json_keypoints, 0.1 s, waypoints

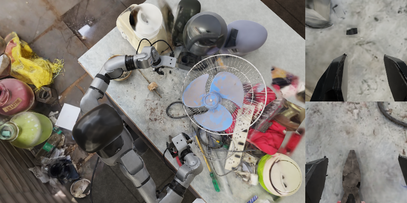R 191 -201 67, 11 61 -78, 99 -17 0, 79. L 380 91 61, 22 -36 -91, -80 -60 4, 40. Camera 150 -93 938, 9 11 -99, 75 -66 -1
{"right": {"points": [177.8, -274.4, 160.9, 141.8, -192.2, 66.9, 239.8, -209.1, 67.2]}, "left": {"points": [353.1, 133.9, 169.4, 355.8, 73.3, 61.7, 403.4, 108.9, 59.3]}}

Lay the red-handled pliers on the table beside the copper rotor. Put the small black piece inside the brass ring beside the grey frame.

{"right": {"points": [153.4, -329.8, 170.4, 119.4, -249.5, 74.0, 217.1, -269.5, 74.5]}, "left": {"points": [371.6, 118.0, 158.7, 385.3, 53.0, 54.5, 430.6, 90.1, 53.8]}}
